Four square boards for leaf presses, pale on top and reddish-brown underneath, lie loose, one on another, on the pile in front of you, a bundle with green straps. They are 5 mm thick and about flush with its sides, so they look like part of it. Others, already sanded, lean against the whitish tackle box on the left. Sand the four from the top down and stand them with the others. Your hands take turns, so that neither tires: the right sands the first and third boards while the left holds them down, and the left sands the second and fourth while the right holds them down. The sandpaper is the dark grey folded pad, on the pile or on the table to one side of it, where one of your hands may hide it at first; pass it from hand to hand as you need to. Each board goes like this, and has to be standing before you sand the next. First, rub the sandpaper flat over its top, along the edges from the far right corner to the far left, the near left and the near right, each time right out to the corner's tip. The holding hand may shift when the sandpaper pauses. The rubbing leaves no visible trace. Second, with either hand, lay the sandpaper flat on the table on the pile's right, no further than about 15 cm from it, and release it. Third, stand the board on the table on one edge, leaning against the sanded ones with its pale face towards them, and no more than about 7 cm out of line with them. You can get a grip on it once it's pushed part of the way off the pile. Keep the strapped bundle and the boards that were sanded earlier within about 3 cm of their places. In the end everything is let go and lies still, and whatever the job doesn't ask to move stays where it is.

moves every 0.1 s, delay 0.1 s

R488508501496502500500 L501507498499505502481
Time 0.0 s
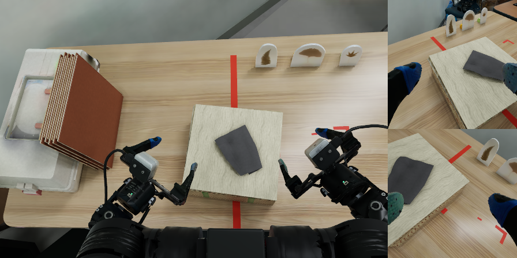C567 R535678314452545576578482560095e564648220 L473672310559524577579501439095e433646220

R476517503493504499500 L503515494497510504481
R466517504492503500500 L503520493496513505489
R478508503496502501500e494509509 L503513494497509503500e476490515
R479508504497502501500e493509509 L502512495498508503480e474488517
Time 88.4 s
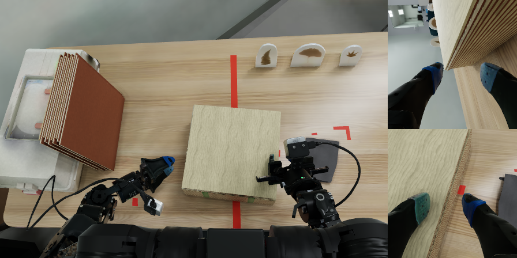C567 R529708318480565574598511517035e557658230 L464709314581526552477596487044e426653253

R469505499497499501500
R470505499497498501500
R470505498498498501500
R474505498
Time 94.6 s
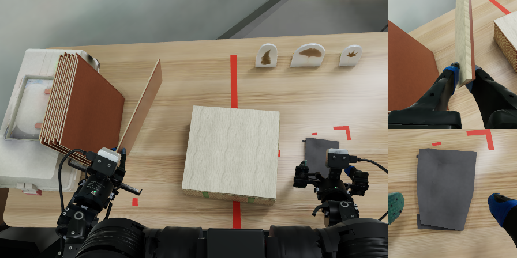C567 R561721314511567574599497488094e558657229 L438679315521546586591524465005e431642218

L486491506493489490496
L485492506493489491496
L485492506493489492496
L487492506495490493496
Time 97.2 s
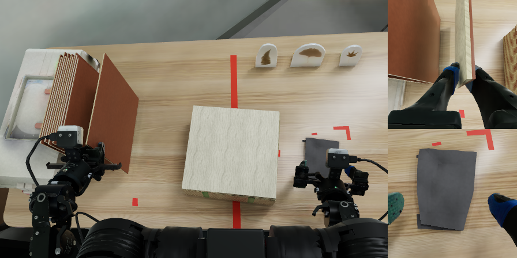C567 R561721314511567574599497488094e558657229 L423678319512564576599491493005e426643225

L473511504499498500496
L483513502
L491515500
L498516498
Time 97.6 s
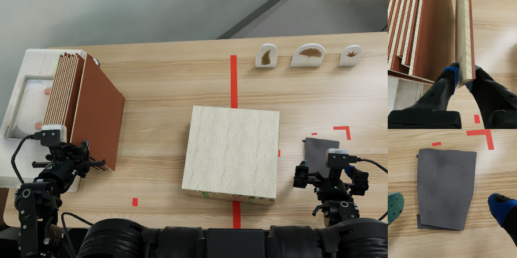C567 R561721314511567574599497488094e558657229 L416682320510564576599491495005e424644228

L499515498
L500510498
L500506498
L500504498499501500514
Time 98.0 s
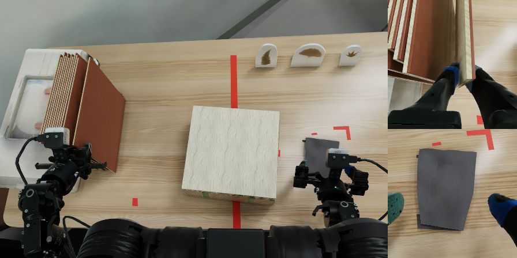C567 R561721314511567574599497488094e558657229 L415685320510564576599491495005e424644229

L501504499499501500508
L501505497498500500505
L500507495
L500506496
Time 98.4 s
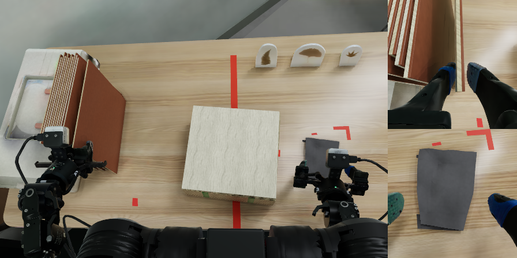C567 R561721314511567574599497488094e558657229 L416684321510563577599491494013e424644229

L500505497
L500498492
L499491487
L499485486
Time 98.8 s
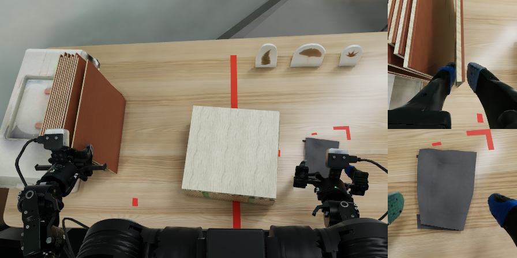C567 R561721314511567574599497488094e558657229 L415684318510565575599491495013e424643227

L499484487
L505482481501504500500
L510479476502507500500
L519489484502512500500
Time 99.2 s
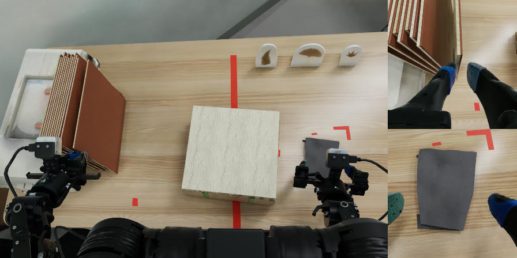C567 R561721314511567574599497488094e558657229 L416677310514564576599491490013e426640221

L524499494503516501500
L528503499503519500500
L529505499503519499500e487488504
L527506499503519500500e484485507
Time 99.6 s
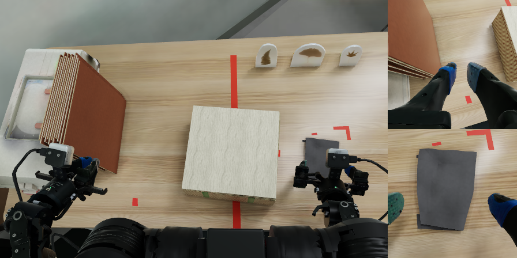C567 R561721314511567574599497488094e558657229 L427677309532560574594492466013e425637220

L528509496501519500500
L529511496501519499500
L530511498502519499500
L531513498503518499500e485493516
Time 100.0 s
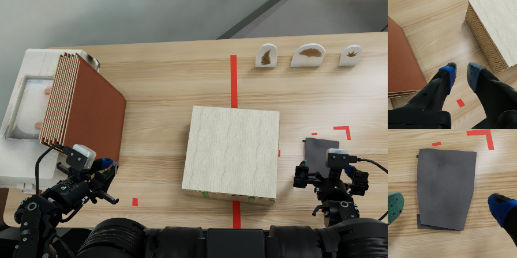C567 R561721314511567574599497488094e558657229 L437681307548559565583493445013e421635222

L533516496503518500500e485494518
L521512496501511500500
L520511497501510499495
L525515497502514500495e491501519
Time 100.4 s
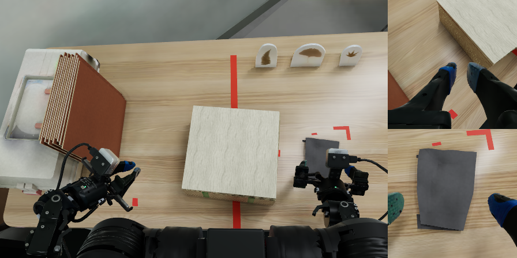C567 R561721314511567574599497488094e558657229 L448686305562557555569496427011e417634229

L523513497501512499500e489497520
L521514497502511500500
L527517497503514500500
L523513497501511499500e498507518
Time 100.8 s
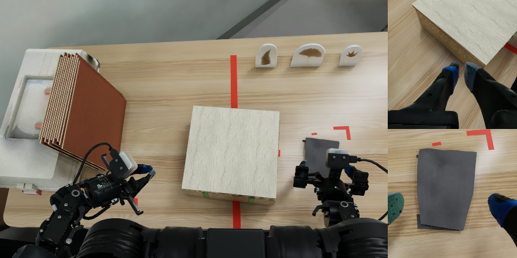C567 R561721314511567574599497488094e558657229 L457692304570556544555497417007e415635235

L522511499501511499500e497506519
L521513498502512500500
L523513498502511499500
L514507499501506499500
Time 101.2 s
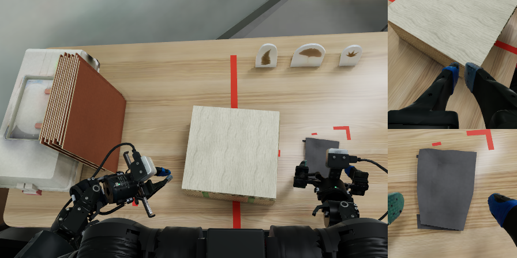C567 R561721314511567574599497488094e558657229 L468699302578555532538499408007e416640242

L511505500501505499493e497499514
L511506498501506499493e495498516
L509506499501506500500
L507505500501504500500
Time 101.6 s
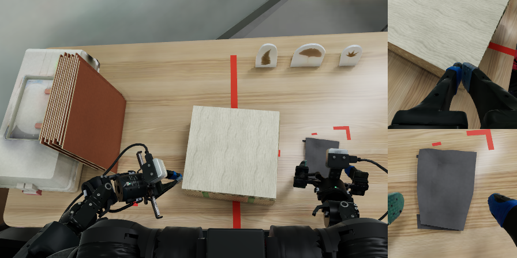C567 R561721314511567574599497488094e558657229 L472701301580553527532499405000e416642245

L508504500501503500500
L508504498500503500500e498498511
L507503499500504499500e496496514
L504504500501504500500
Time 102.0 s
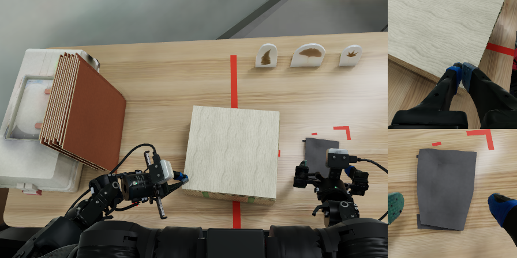C567 R561721315511567574599497488094e558657229 L476703300582553522526500403000e417643248

L504503501
L503501500
Le498497505
Le498497505
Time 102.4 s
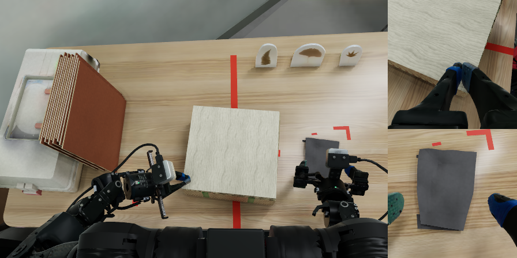C567 R561721315511567574599497488094e558657229 L477704300582553521525501403000e416643251

hold
L500499502
L500499502
hold
